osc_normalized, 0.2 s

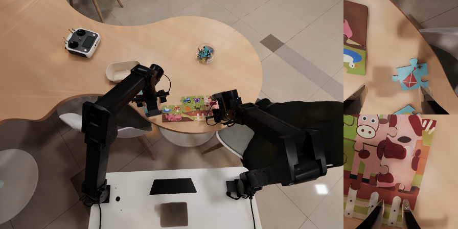R 331 -242 15, 35 6 -93, 17 -98 0, 23. L 395 83 37, -1 0 -100, -16 99 0, 66. Camera 11 -4 805, 39 -1 -92, -4 -100 -1

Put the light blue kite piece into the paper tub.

[0.000, 0.000, 0.000, 0.000, 0.000, 0.000, 0.49, 0.009, 0.060, -0.030, 0.002, 0.002, 0.118, -0.51]
